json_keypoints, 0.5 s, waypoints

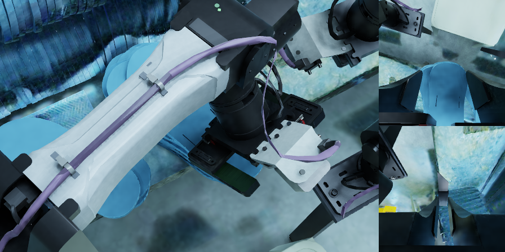R 152 -336 181, 16 -7 -98, 98 -5 17, 17. L 76 -96 175, -50 -20 -84, -30 95 -5, 86. Camera -80 89 804, 34 -19 -92, -48 -88 1
{"right": {"points": [132.9, -327.3, 299.3, 134.1, -335.0, 178.1, 170.5, -336.8, 184.2]}, "left": {"points": [136.2, -72.1, 276.1, 59.9, -45.8, 172.8, 91.3, -146.5, 177.9]}}

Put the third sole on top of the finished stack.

{"right": {"points": [132.9, -327.3, 299.3, 136.9, -335.1, 178.6, 167.7, -336.7, 183.8]}, "left": {"points": [132.6, -70.1, 265.3, 51.3, -40.4, 166.5, 82.6, -142.7, 167.9]}}
